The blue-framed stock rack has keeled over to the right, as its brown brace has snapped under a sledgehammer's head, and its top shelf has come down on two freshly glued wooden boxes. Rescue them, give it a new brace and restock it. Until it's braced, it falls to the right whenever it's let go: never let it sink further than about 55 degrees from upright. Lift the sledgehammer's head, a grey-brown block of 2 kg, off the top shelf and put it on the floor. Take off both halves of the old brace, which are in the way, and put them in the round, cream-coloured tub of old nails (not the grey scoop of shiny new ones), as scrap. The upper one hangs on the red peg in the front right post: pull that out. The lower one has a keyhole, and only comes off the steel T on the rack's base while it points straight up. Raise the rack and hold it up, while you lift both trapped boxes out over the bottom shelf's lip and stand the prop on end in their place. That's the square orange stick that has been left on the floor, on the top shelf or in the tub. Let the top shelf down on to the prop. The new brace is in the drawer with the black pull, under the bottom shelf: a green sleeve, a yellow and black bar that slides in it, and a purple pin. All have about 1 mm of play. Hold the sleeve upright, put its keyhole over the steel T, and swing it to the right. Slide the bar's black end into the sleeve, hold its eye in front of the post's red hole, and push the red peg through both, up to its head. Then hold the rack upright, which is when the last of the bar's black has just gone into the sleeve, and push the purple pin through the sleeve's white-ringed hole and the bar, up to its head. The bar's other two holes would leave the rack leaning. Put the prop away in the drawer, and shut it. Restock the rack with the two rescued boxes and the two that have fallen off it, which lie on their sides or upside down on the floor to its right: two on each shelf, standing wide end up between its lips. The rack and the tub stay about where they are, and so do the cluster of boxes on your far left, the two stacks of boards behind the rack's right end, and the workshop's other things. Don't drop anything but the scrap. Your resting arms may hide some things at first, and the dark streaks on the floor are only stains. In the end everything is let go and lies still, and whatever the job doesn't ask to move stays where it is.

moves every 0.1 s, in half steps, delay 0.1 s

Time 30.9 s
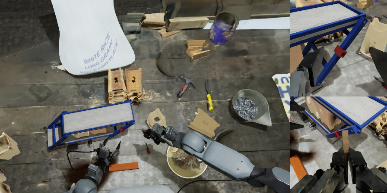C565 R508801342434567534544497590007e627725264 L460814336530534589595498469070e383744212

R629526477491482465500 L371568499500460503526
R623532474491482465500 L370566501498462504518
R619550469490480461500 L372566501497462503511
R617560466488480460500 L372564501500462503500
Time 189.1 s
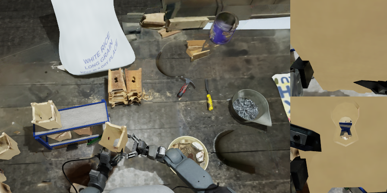C565 R467804330403494525525499597095e590767250 L469805328530537588595487473075e421753178

R501504499 L497496503
R501504499 L497496503
R501504499 L497496503
R501504499
R522506494
R542506490
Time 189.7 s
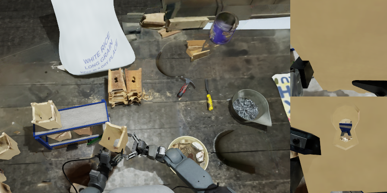C565 R469805329404494525526499597098e593765249 L469804329530536588596487473075e421753178

R570508483
R584504477
R595508475e541482453
R597506473e536484450
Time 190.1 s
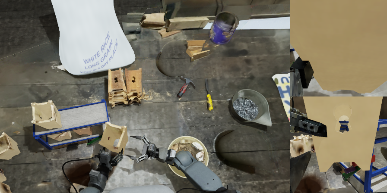C565 R484806325403494525525499597098e599762245 L469804329530536588596487473075e421753177

R592504480 L482490495500496500490
R585506481 L462480488501492501490
R560504484 L432464477501486504490
R543506488e499500469 L413452471500484506490
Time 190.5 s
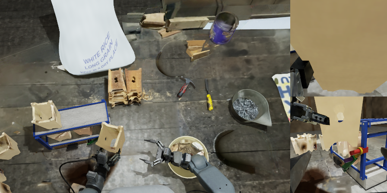C565 R501807321404494526526499597098e605759238 L462800327524536590597488479075e420749174

R520502496e483512469 L405444480501480507490
R510502502 L406446490499478508490
L417450509500480506490
L428452527501480507490
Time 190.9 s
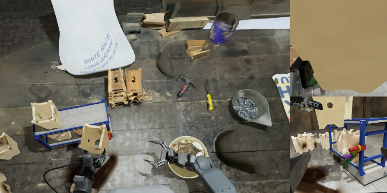C565 R503807321404494526526499597098e603760234 L443790325510537593599492493075e420745169

Re481512482 L440460553501478507490
Re476516479 L452460575502478506490
L466464597502480506490
L475470610502480506490e510590617
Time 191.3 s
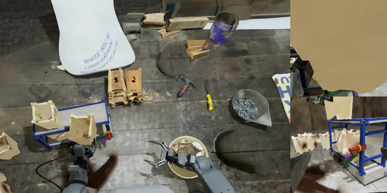C565 R503807320403494525526499597098e601762232 L432782339493537593600498509075e424754179

L485476604502484506490e503574618
Re476514482 L493484592501488504490
Re473516479 L496494565500492503490
L499496547501494501490e487518557
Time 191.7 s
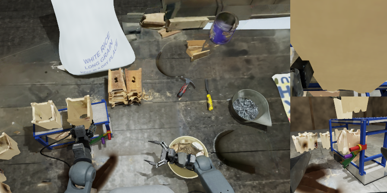C565 R503807320404494526526499597098e600763231 L429778358483535592598500518075e425766198

L497502521e480506531
L501502507
L500506500
L500504500
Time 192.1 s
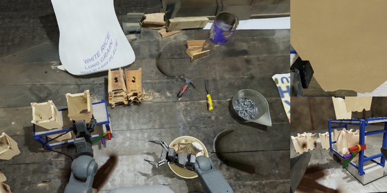C565 R504807321404494526526499597098e599763230 L429778360482535592598500520075e424768203

hold
hold
hold
hold
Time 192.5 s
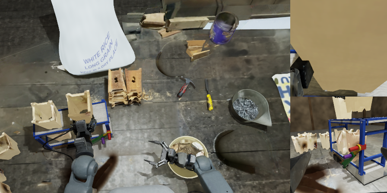C565 R503807320403494525526499597098e598763230 L429778360481535592598501520075e424768204

L496518514
L493534528500500503490
L493540528
L494538521e476498521
L496532511e474494513
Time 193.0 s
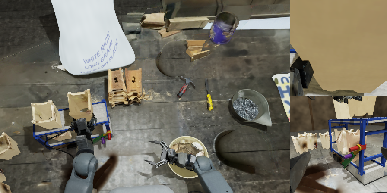C565 R503807320403494525526499597098e598763230 L427786365481535592598502520075e422769207

L498526504
L503514500499500501515
L501504499500500500515
L501504499499500499513
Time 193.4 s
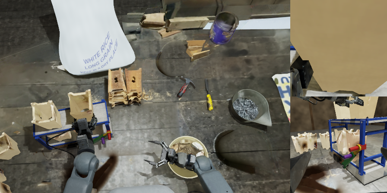C565 R503807320403494525526499597098e598763230 L427787366481534592598502520085e420769208

L501506499499500499505
L500504497
L500504497
L500504497
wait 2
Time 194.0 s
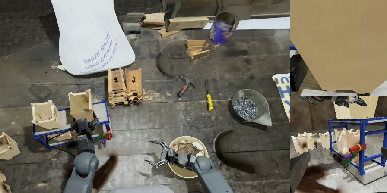C565 R503807320403494525526499597098e598763230 L427788366481535592598502520089e421768207

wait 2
L504492480500500500510
L510484459500500500510
L514474431500500500507
L517466413
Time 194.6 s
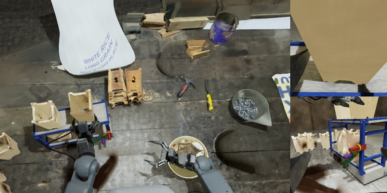C565 R503807320403494525526499597098e598763230 L429786358481535592598502520098e420766200

L520462408
L521460412
L515470433
L511478453
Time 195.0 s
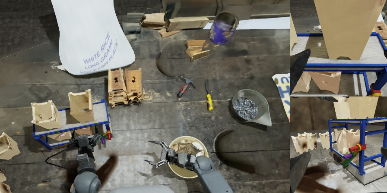C565 R503807320403494525526499597098e598763230 L433779341481535592598502520098e420759186

L506488476
L503496492
hold
hold
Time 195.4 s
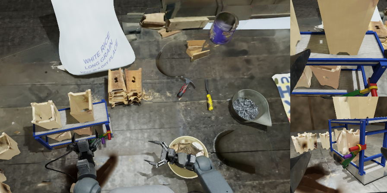C565 R503807320403494525526499597098e598763230 L433778338481535592598501520098e420756182

hold
hold
hold
hold
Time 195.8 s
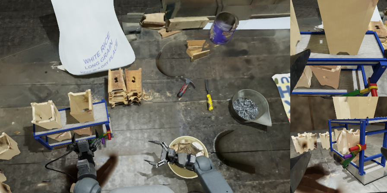C565 R503807320403494525526499597098e598763230 L433778338481535592598502520098e420756182

hold
hold
hold
hold
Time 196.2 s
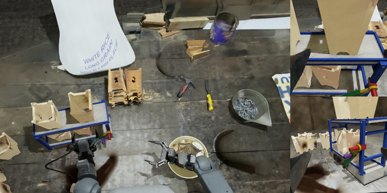C565 R503807320403494525526499597098e598763230 L433778338481535592598502520098e420756182

hold
hold
hold
hold
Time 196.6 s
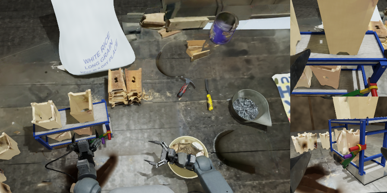C565 R503807320403494525526499597098e598763230 L433778338481535592598502520098e420756182

done
